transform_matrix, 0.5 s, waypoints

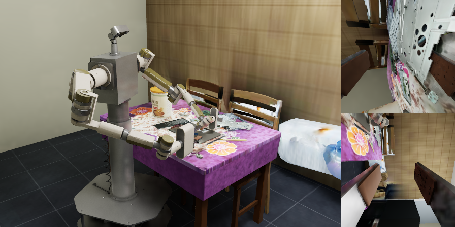R 599 -260 255, 29 96 -1, 0 1 100, 50. L 547 463 57, -3 94 -35, 1 -35 -94, 84. Camera 932 -1621 863, -32 89 -34, 94 34 0
right matrix: -0.956 0.001 0.295 0.599 0.295 0.006 0.955 -0.260 -0.001 1.000 -0.006 0.255; gripper: 0.050
left matrix: 1.000 0.011 -0.026 0.547 0.028 -0.347 0.938 0.463 0.001 -0.938 -0.347 0.057; gripper: 0.084

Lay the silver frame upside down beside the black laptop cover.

right matrix: -0.955 0.000 0.298 0.599 0.298 0.008 0.955 -0.261 -0.002 1.000 -0.008 0.255
left matrix: 1.000 0.011 -0.025 0.547 0.028 -0.340 0.940 0.465 0.002 -0.940 -0.340 0.057; gripper: 0.078
